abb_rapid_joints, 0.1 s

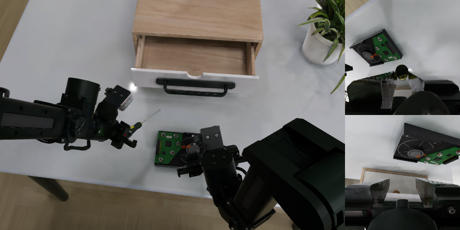R joints 35 129 33 58 20 7, 353 -61 99, 77 18 -61, -27 96 -6, 49. L joints -7 113 48 1 23 15, 362 144 131, 31 -43 -85, 50 83 -24, 19. Camera 81 12 817, 44 3 -90, 9 -100 1
T_ROB_R: MoveAbsJ [35.5,128.7,33.1,58.1,20.2,7.2], vmax, fine, tool0;
T_ROB_R: g_MoveTo 49.2;
T_ROB_L: MoveAbsJ [-6.7,113.2,48.3,0.6,22.9,14.8], vmax, fine, tool0;
T_ROB_L: g_MoveTo 19.2;

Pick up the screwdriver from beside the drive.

T_ROB_R: MoveAbsJ [31.2,128.0,28.1,69.1,9.3,-5.0], vmax, fine, tool0;
T_ROB_R: g_MoveTo 50.4;
T_ROB_L: MoveAbsJ [-10.5,111.6,52.7,-9.2,22.8,10.5], vmax, fine, tool0;
T_ROB_L: g_MoveTo 0.0;
